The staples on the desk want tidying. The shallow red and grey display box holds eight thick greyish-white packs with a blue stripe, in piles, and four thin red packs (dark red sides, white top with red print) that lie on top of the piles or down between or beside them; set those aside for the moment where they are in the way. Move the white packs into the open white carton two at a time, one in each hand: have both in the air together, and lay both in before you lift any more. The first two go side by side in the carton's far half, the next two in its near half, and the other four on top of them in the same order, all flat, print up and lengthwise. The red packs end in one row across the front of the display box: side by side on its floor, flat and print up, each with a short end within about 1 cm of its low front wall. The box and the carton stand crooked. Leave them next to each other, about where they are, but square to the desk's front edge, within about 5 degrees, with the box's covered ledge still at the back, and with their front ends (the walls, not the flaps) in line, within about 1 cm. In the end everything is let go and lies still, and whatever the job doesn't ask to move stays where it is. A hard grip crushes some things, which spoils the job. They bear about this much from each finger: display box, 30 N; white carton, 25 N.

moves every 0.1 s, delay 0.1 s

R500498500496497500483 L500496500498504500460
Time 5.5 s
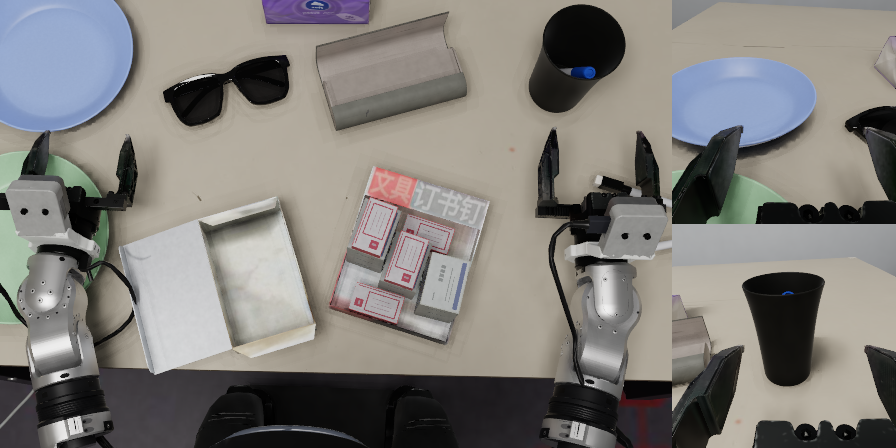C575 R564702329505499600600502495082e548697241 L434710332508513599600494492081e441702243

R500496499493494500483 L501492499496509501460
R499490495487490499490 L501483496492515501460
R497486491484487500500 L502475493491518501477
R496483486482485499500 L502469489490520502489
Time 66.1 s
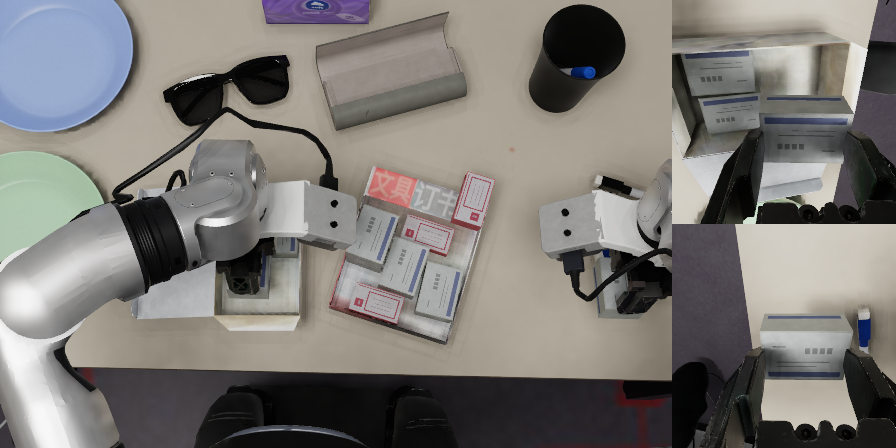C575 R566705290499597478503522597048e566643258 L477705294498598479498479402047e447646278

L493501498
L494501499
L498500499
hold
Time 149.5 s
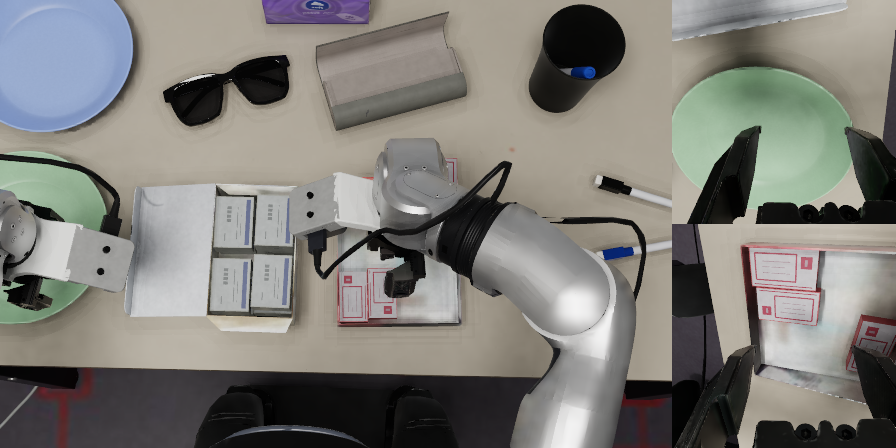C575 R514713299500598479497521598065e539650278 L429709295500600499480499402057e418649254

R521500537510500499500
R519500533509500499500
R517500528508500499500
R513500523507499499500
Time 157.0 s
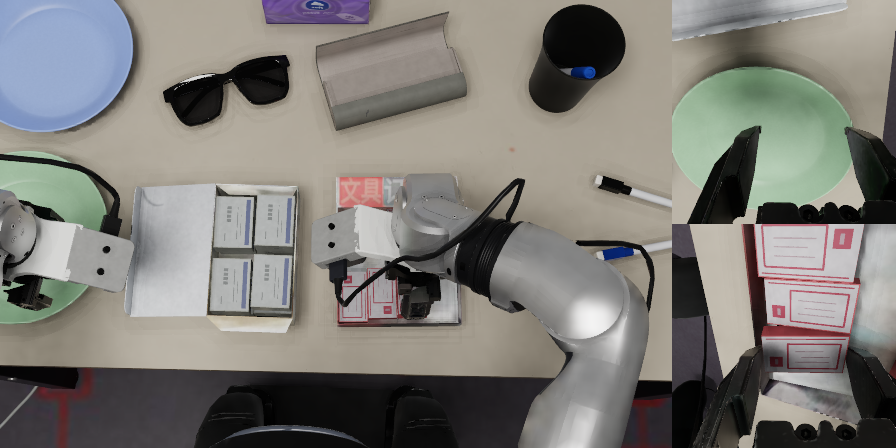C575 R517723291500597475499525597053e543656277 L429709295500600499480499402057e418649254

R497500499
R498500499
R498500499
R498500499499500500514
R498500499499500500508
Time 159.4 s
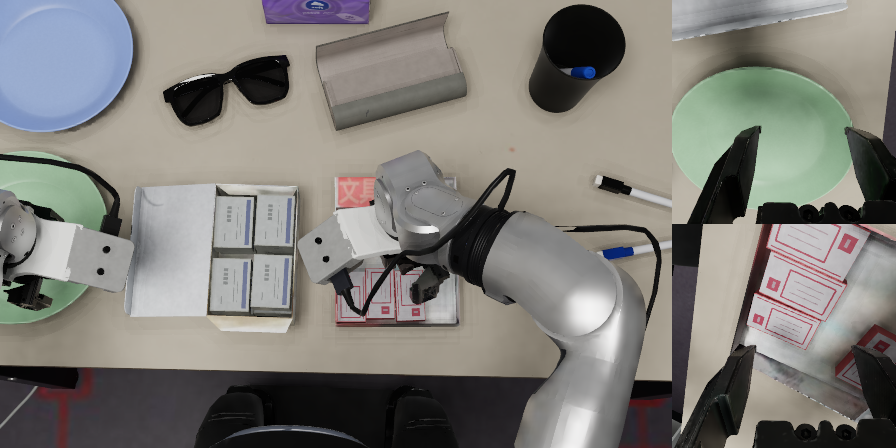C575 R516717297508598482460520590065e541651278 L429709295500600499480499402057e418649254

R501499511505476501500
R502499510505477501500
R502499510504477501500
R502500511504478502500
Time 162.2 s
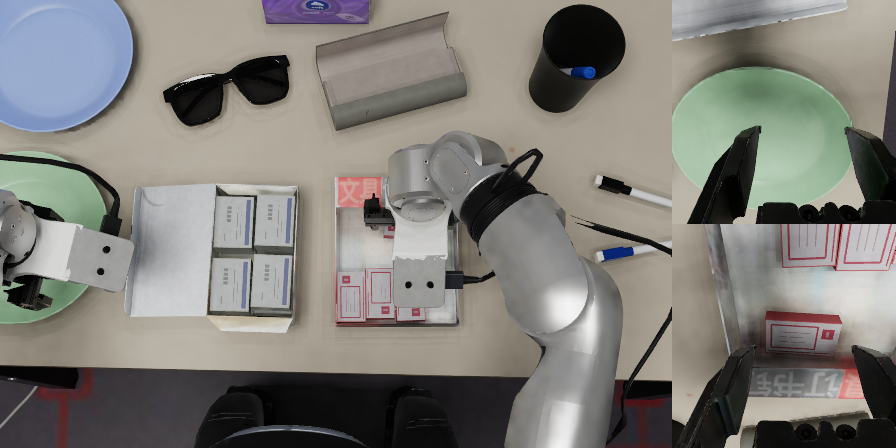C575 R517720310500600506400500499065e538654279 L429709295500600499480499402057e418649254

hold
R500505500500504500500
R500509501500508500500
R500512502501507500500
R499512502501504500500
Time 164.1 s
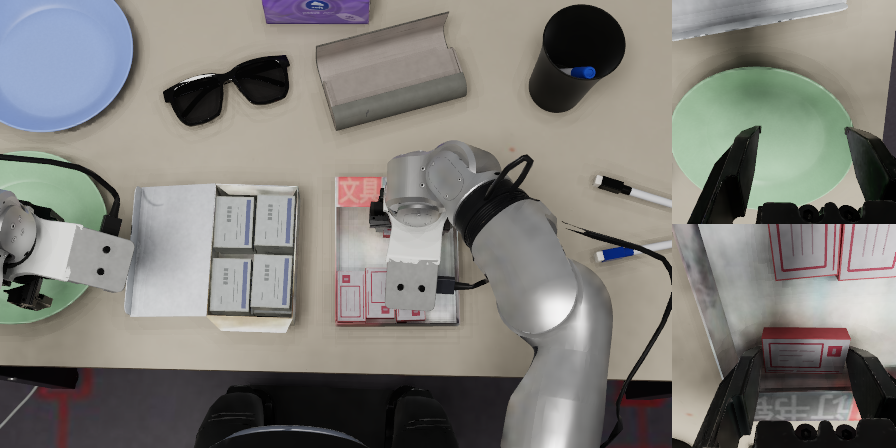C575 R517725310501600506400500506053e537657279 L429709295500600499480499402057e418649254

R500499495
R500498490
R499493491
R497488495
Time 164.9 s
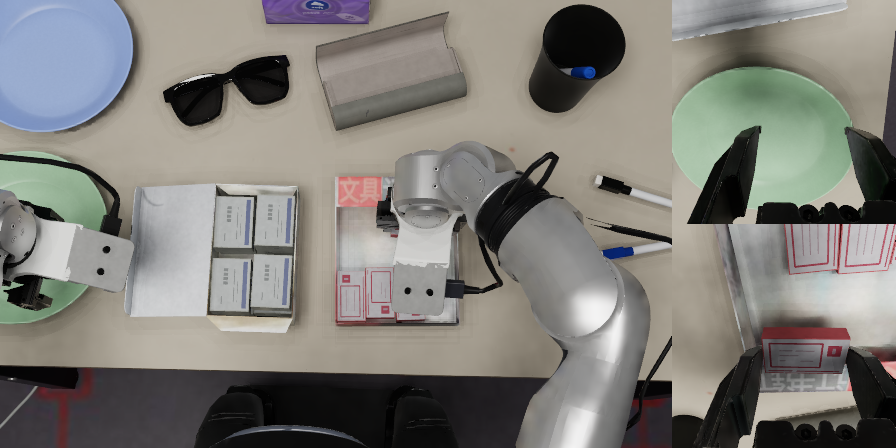C575 R519716308502600507400501507053e542650278 L429709295500600499480499402057e418649254

R497495492499515499490
R499496493500519498490
R500497493500522498490
R500498493499522498490
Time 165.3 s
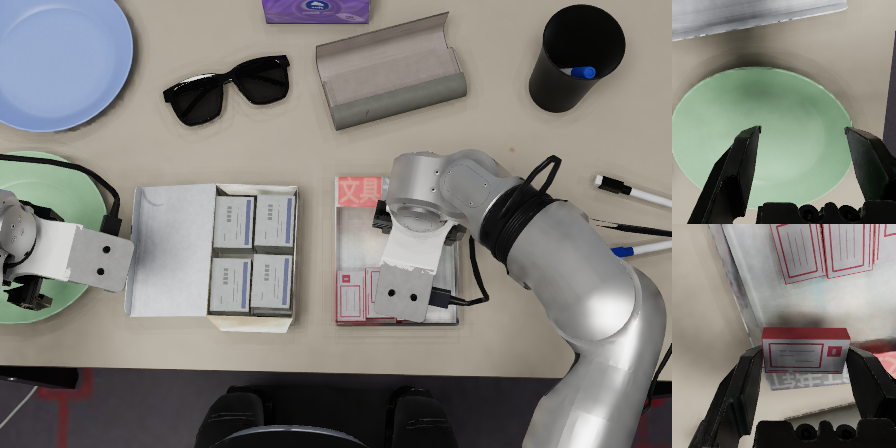C575 R519714306506600505403504524053e544648277 L429709295500600499480499402057e418649254

R501498493499523497490
R501498492498523497490
R502498492498523497490e504502499
R502497492498522498490e503503499
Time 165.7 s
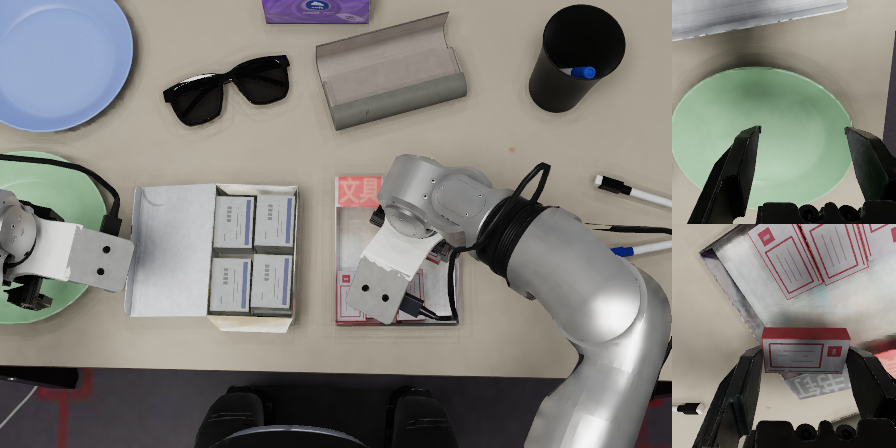C575 R520714303511599501413509548053e544648277 L429709295500600499480499402057e418649254

R500497493499522499490
R499497493498522499490
R500498492498523498490
R500498492497523498490
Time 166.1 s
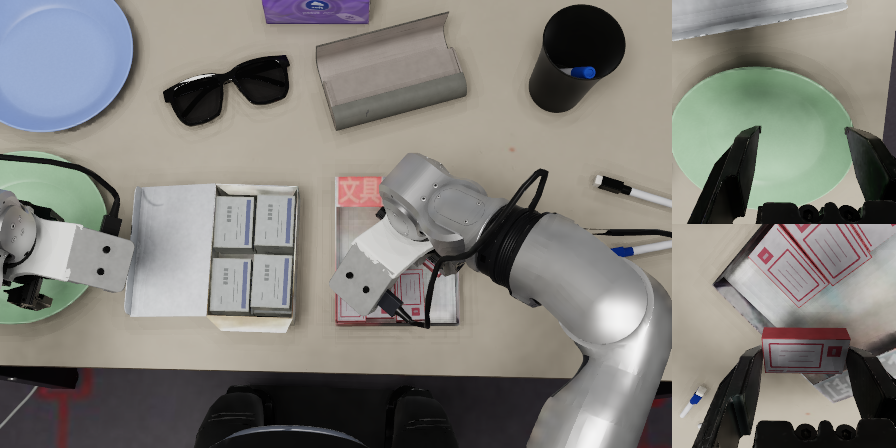C575 R521714301514599496429513570053e545648276 L429709295500600499480499402057e418649254

R499499491497522499490
R498499491497522499490
R498499490496522500490
R499498491496522500490
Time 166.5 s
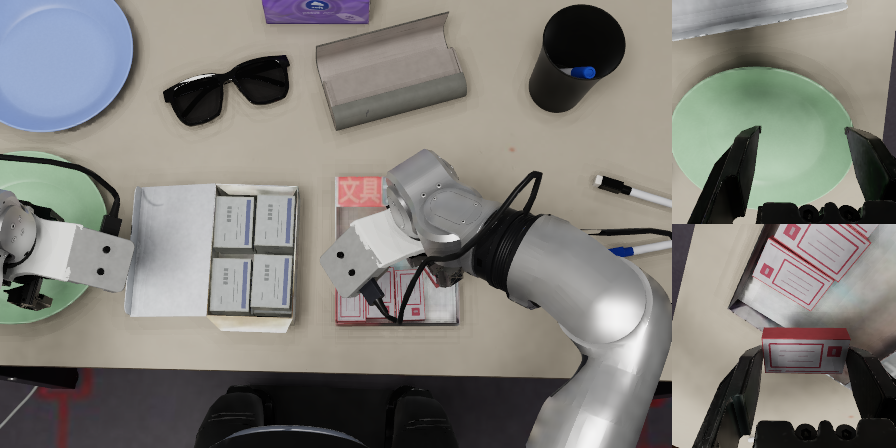C575 R523714298515598489451518585053e545648276 L429709295500600499480499402057e418649254

R499498491496522500490
R499498491496522500490
R499499491496522500490
R499499491496522500490
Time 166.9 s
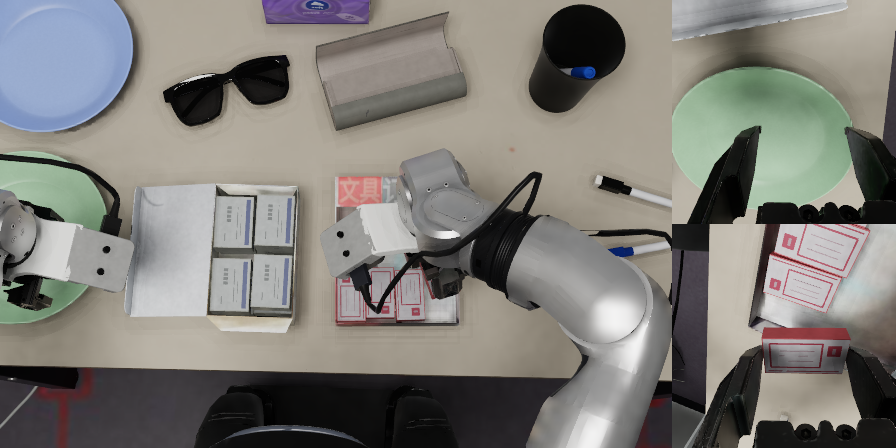C575 R523714295513597480475522594053e545649276 L429709295500600499480499402057e418649254

R499499494497520501490
R499500496498517501490
R499503499500510501490
R498506500500505501490
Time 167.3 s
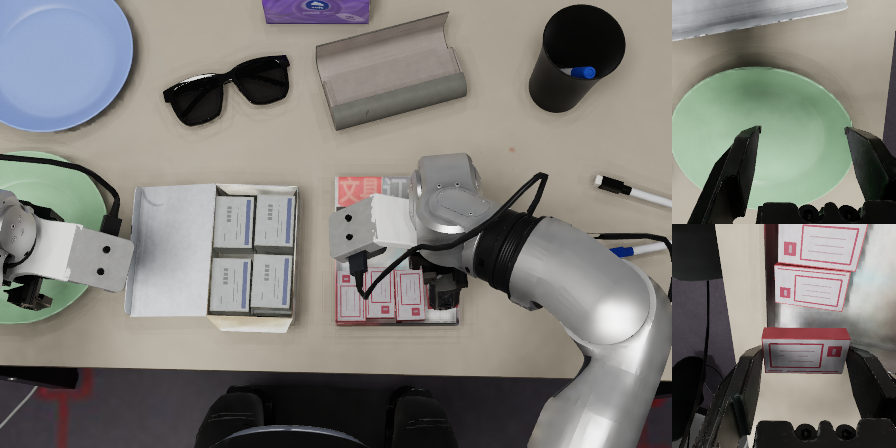C575 R524714293509596474496526596053e546650276 L429709295500600499480499402057e418649254

R497507501
R496507502
R496507502
R496507502
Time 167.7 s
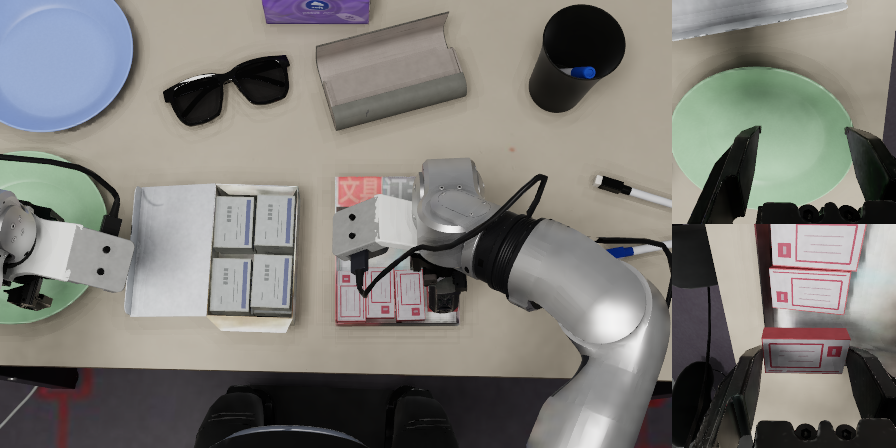C575 R525717292508596473500527596053e546652276 L429709295500600499480499402057e418649254

R496504502
R496502502
R497500502
R497500501
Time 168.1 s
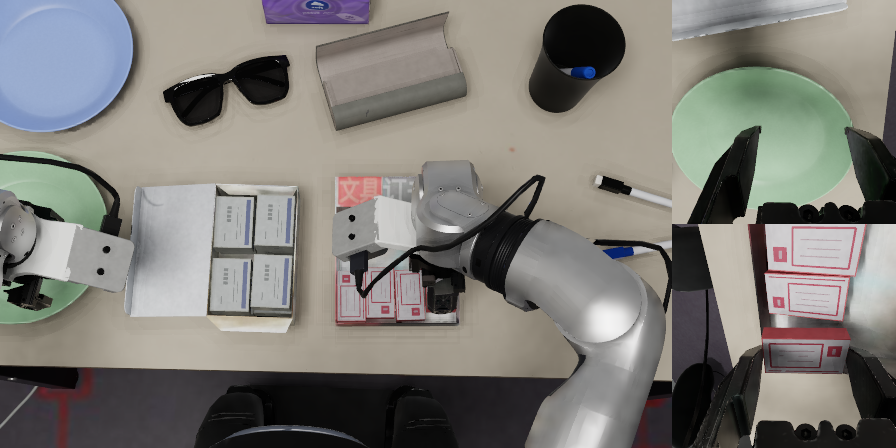C575 R524719292508596473500527596053e545653277 L429709295500600499480499402057e418649254

R497500501
R497500501
R497499501
R498499501
hold
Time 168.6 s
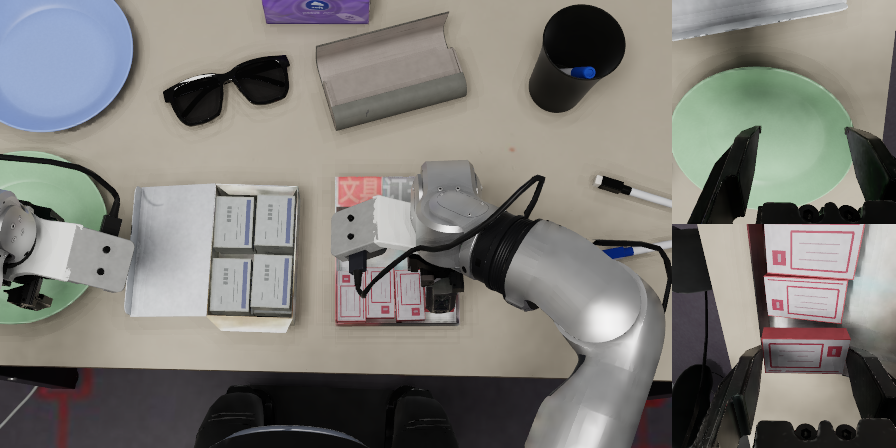C575 R524719292507596474500527596053e545653277 L429709295500600499480499402057e418649254

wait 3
R500502500
R500503500500498500490
R504503499
R509502499
R510501498
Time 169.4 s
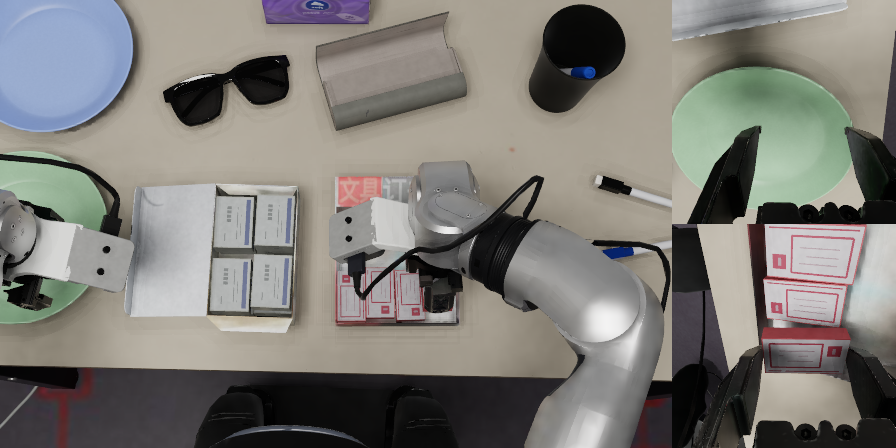C575 R524719293507596474498526597053e546654277 L429709295500600499480499402057e418649254

R509501498
R506503498
R504504499
R503507498
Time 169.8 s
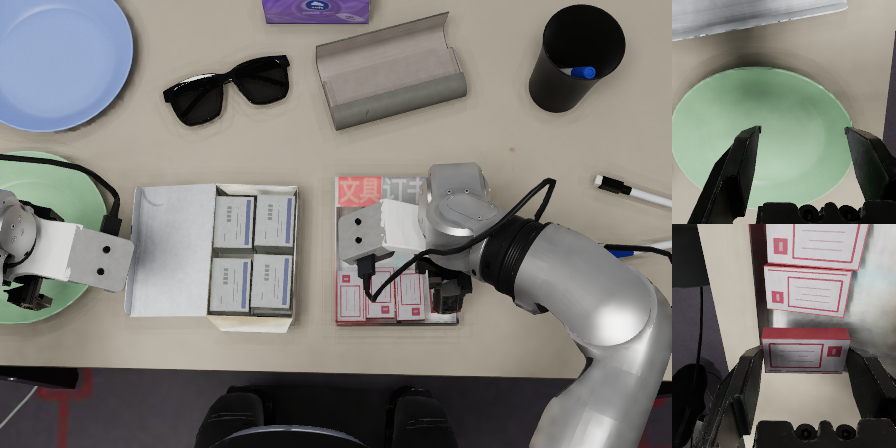C575 R526719292507596474497526597053e547654276 L429709295500600499480499402057e418649254

R502511498
R501510498
R501507499
R502504500
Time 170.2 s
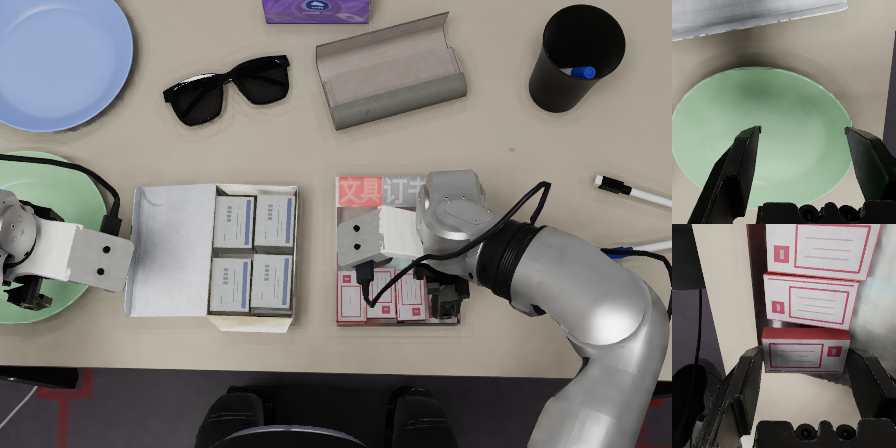C575 R525722291507596474497526596053e547655276 L429709295500600499480499402057e418649254

R503503500
R503502500500501499514
R503501500500501499508
R503501500500501499505
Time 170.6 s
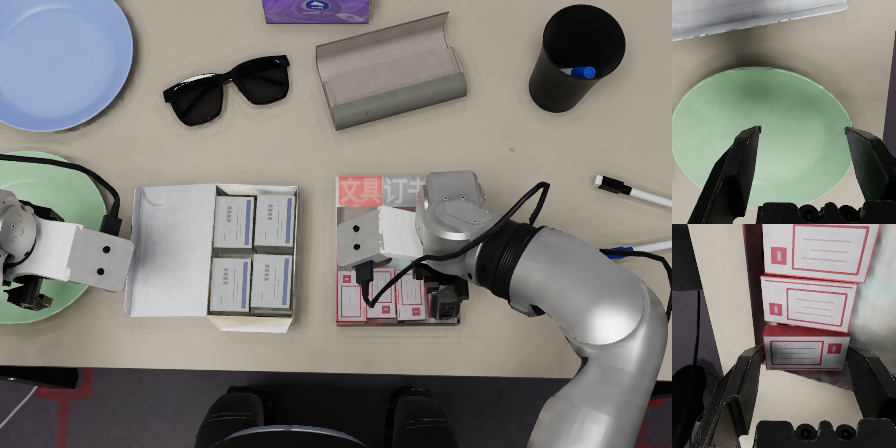C575 R525722292507596474497526597058e547656276 L429709295500600499480499402057e418649254

R503501499
R502501499
hold
hold
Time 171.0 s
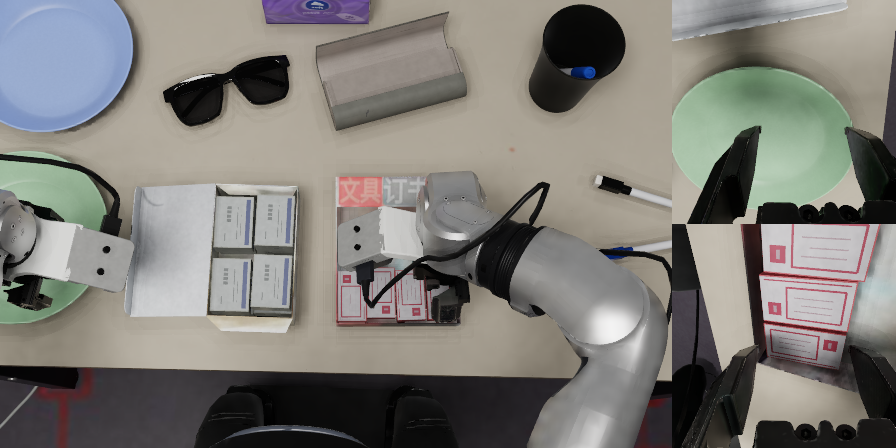C575 R526723292507596474497526597061e547656276 L429709295500600499480499402057e418649254

R500499500
R500498500
R504482503502499501500
R508466505504498501500
R517454502508496503500
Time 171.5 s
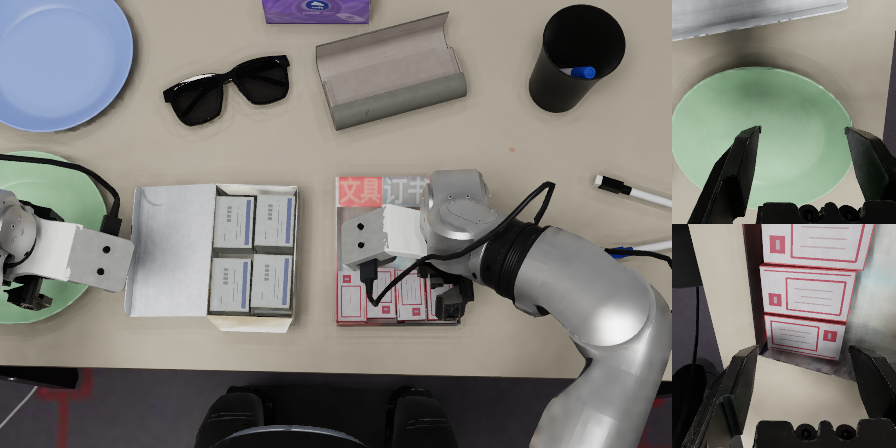C575 R527719293507597476498524597061e549653275 L429709295500600499480499402057e418649254

R523453496511493505500
R528452493513491506500
R525452493514489507500
R518462494511490505510
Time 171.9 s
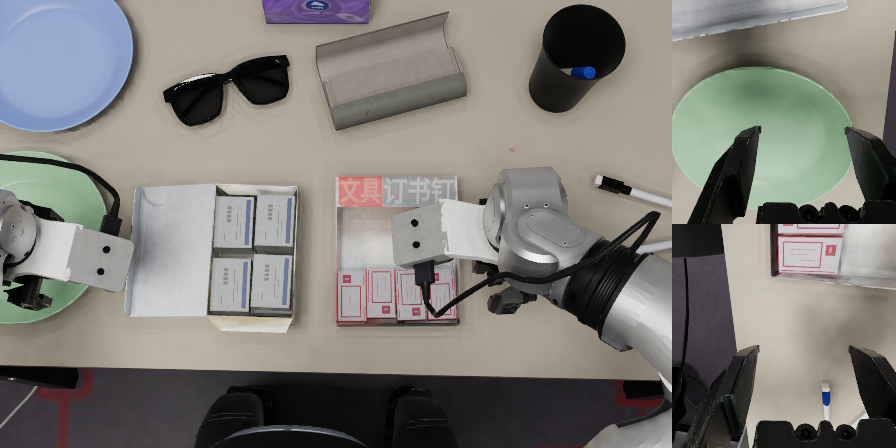C575 R537702292504599490494510599061e560641265 L429709295500600499480499402057e418649254

R512473496508491504510
R503487499504493502506
R501493501502496501500
R498498501
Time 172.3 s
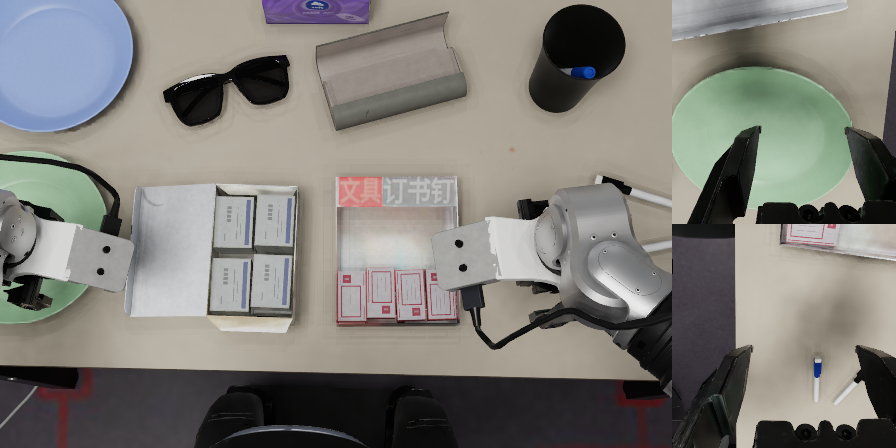C575 R542694290500600499487501599070e566637255 L429709295500600499480499402057e418649254

R498498502
R498498502
R498498502
R499498502
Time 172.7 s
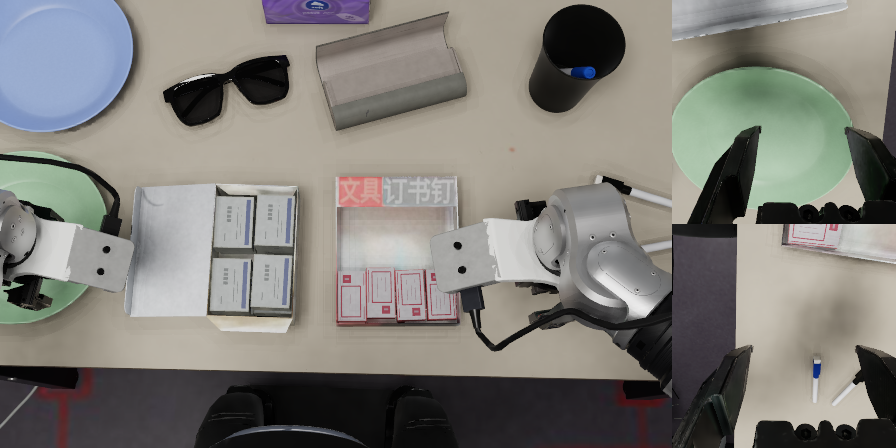C575 R542693290500600499485501599070e566637255 L429709295500600499480499402057e418649254

hold
hold
hold
hold
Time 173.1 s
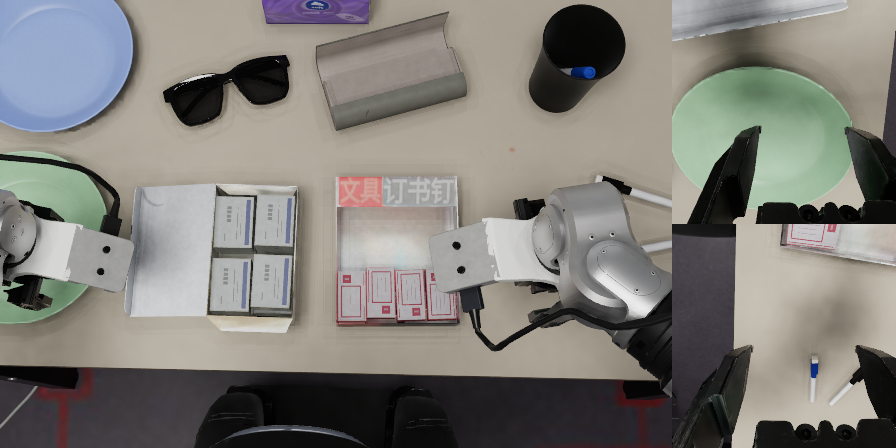C575 R541693290500600499485501599070e566637255 L429709295500600499480499402057e418649254

hold
hold
hold
hold
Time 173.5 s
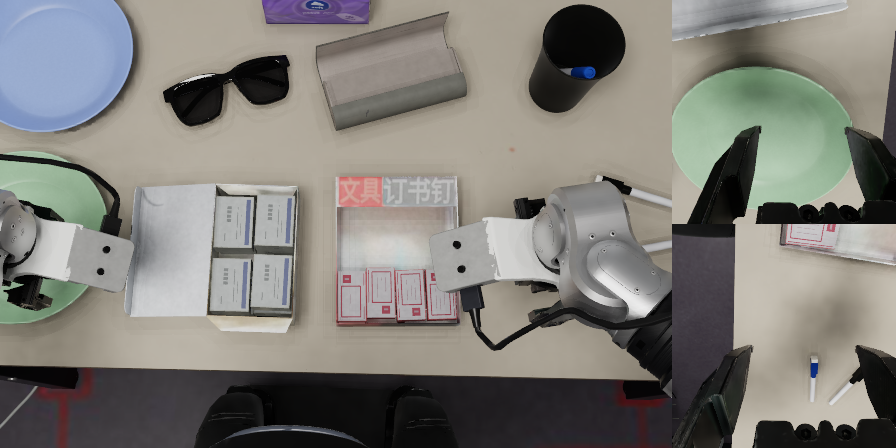C575 R542693291500600499485500599070e566637255 L429709295500600499480499402057e418649254

hold
hold
hold
hold
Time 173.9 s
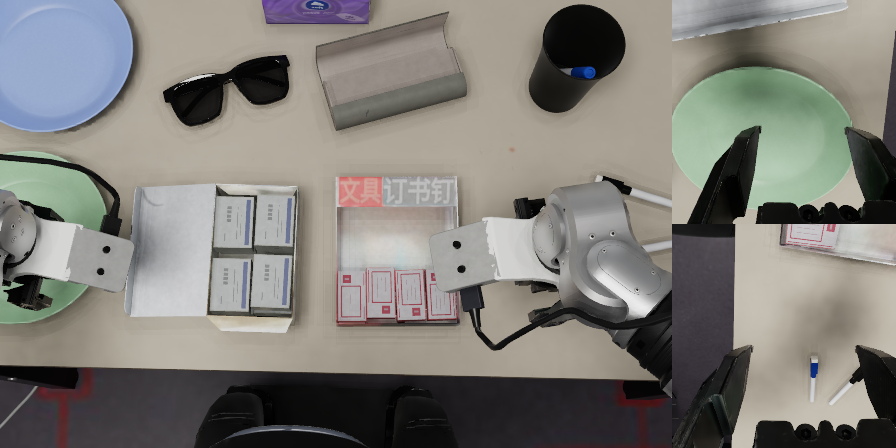C575 R541693291500600499485500599070e566637255 L429709295500600499480499402057e418649254

hold
hold
hold
hold
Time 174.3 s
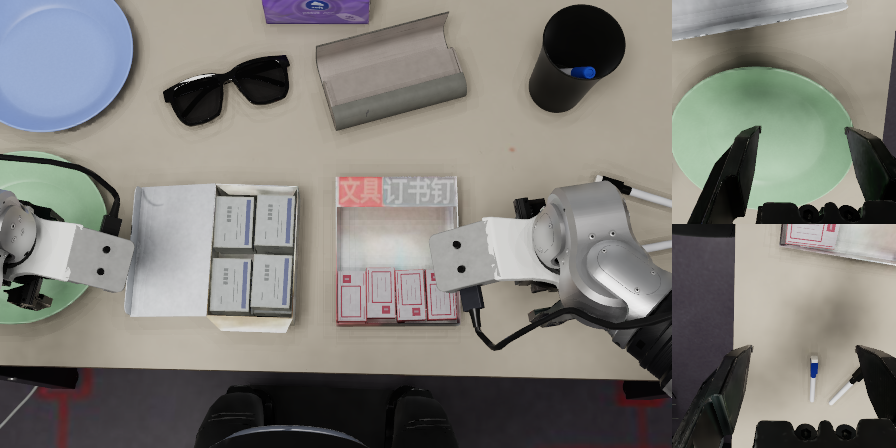C575 R541693291500600499485500599070e566637255 L429709295500600499480499402057e418649254

done
